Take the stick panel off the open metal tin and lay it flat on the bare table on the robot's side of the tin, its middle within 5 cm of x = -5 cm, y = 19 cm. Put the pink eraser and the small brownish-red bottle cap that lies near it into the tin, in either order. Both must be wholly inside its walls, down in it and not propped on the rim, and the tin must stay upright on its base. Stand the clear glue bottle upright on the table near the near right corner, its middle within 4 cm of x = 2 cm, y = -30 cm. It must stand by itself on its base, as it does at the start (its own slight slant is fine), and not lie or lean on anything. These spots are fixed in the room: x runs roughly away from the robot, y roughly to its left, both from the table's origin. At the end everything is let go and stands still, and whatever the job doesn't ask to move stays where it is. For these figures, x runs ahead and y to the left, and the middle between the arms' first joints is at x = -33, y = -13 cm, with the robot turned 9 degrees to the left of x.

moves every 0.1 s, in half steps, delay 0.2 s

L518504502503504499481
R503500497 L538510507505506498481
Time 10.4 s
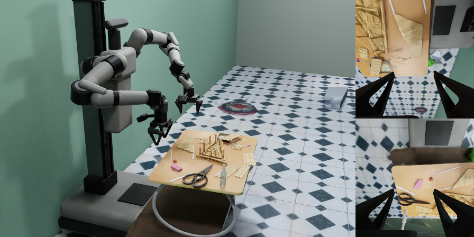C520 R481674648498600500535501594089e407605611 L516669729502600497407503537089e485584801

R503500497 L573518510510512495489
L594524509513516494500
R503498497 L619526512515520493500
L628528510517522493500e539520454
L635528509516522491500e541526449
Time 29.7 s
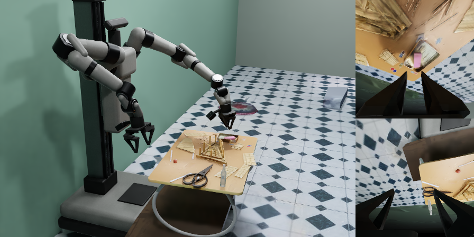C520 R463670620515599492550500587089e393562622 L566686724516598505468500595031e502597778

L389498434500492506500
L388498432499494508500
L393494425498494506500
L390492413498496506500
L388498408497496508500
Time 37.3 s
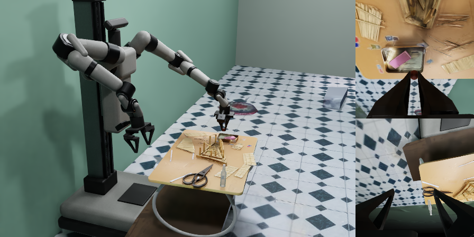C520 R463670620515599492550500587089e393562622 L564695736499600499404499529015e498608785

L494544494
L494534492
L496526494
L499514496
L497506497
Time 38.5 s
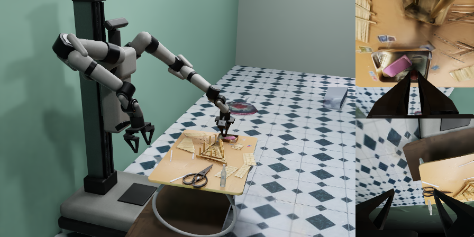C520 R463670620515599492550500587089e393562622 L565704736499600499404499529015e498613782

hold
hold
L498500499500500500514
L500500500500500500510
L500500500500500500508
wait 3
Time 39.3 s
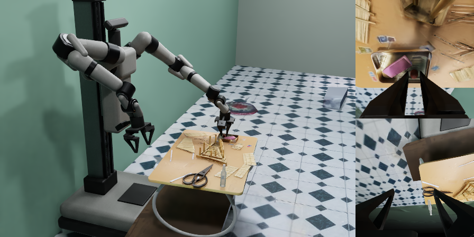C520 R463670620515599492550500587089e393562622 L565704736499600499404499529025e498612782

R517504500498500499500 L498484499
R535510502497502497500 L500466500
R568518507494504492500 L499440502
R588526509493506489500 L505422510
R609534515491506489500 L483406519
R621538517489508488500 L459398528
R629542519492508487500 L437418542
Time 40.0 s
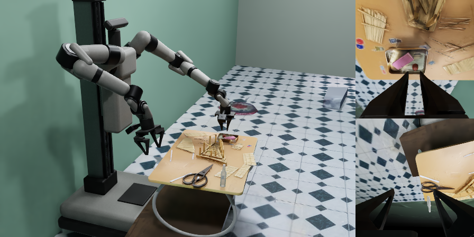C520 R477673619520597485552503585089e398573617 L564693734500600498405501530025e498607786

R629542519493506485500 L429440552
R630540509491506484500e578612500 L438468544
R630538505490508486500e584604514 L457482534
R630534497490508486500 L485486518
R635528494489506483500 L495490509
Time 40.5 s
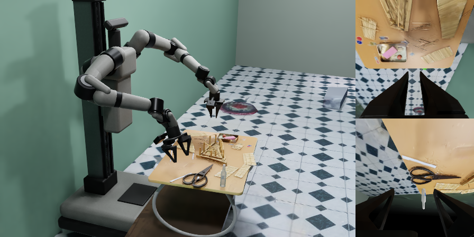C520 R507684621528592474558505581089e414601612 L549678741499600499405499530025e491592798

R613528491490506486500 L500496506
R596526493491506489500 L498498506
R570514493494502492500 L498498506
R551506494498500493500 L499498504
R526498498
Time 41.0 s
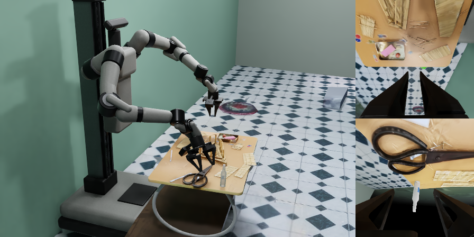C520 R534692617535586463564507577089e432620619 L548677742499600499404500529025e490591799

R512494496
R504494499
R504494499
R504496499
R505496498
R503496499
R503498499
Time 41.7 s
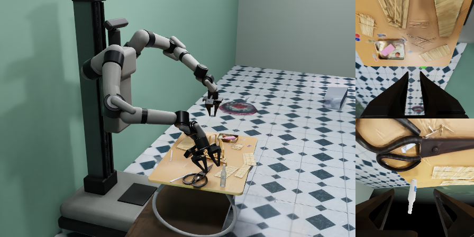C520 R538693616537585463564506577089e436622622 L548677742499600499404499529025e490590799

hold
hold
R512504483506500496476
R526508469511500491476
R535512455510502491487
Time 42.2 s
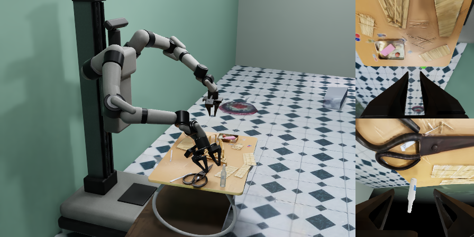C520 R539693616538585464563504577084e436622622 L548677742499600499404499529025e490590799

R540514459509500493500
R537510479506500496500
R531502485
R519498500
R509498503
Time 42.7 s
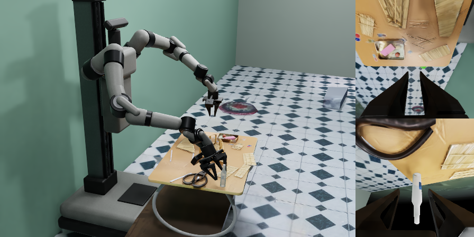C520 R546696606542585469565496576065e442623625 L548677742499600499404499529025e490590799

hold
hold
R501500503500500500460
R501500503500500500460
R500502500500500500460
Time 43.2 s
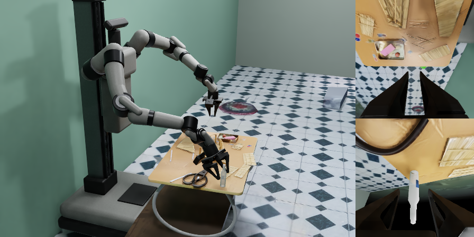C520 R548695606543585469564495576058e445623626 L548677742499600499404499529025e490590799

R500500500500500500481
R500500500500500500492
R500500500502500501492
R500500500500500500492
R500486500
R497470501
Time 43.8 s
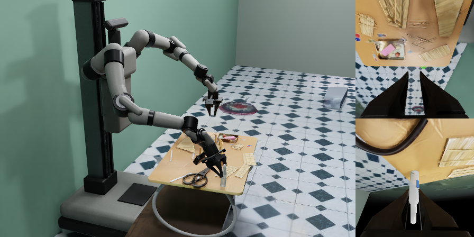C520 R548695606543585469564495577020e444622626 L548677742499600499404499529025e490590799

R479452505
R460440505
R418464518
R384498530
R357528539501502509490
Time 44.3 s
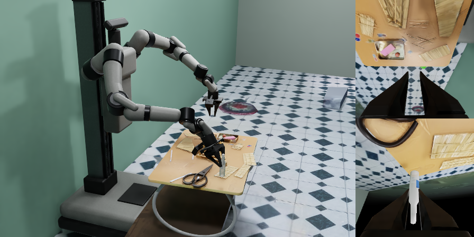C520 R546683610546583470563493577020e437618621 L548677742499600499404499529025e490590799

R354532536501504509490
R364516533498504506490
R366512538
R366516538500504506490
R364518538500504506490
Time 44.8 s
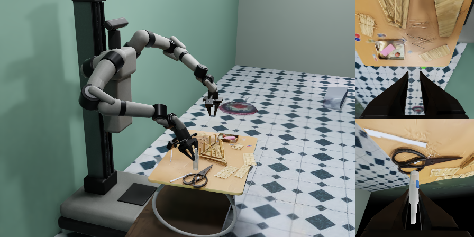C520 R517683622546584471562493578020e413608613 L548677742499600499404499529025e490590799

R377514536
R391514534
R421528521
R444540514
R470540507
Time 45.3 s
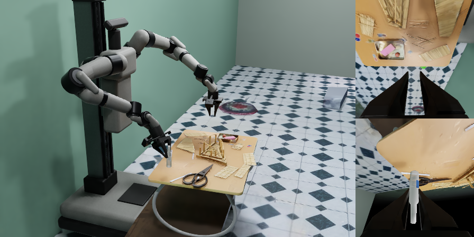C520 R489686633544585470564494577019e401593613 L548677742499600499404499529025e490590799

R479538505
R492530499
R496524505e511506504
R497514503e511498504
R508498494
